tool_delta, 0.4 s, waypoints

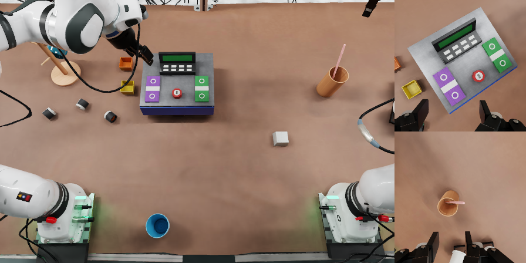R 549 641 664, 11 99 -12, 56 4 83, 40. L -190 711 531, 24 96 11, 83 -14 -55, 74. Camera 1033, -1 93 36, 100 1 0

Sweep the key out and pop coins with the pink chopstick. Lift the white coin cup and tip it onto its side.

R509502551497484444501 L515639599487517530499
